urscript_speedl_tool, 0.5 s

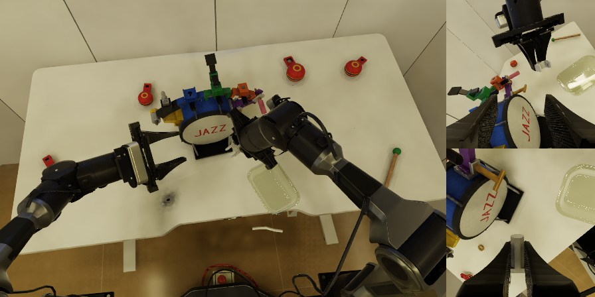R 38 665 327, -27 92 28, 60 39 -70, 13. L -101 617 296, 88 22 42, 22 60 -77, 51. Camera 868, 0 90 43, 100 1 0

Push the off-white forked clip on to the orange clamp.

speedl(in_tool([-0.046, -0.071, -0.033, 0.30, -0.13, 0.31]), a=5) # right
rq_move(255) # right
speedl(in_tool([0.001, 0.001, 0.000, 0.00, 0.00, 0.00]), a=5) # left
rq_move(127) # left
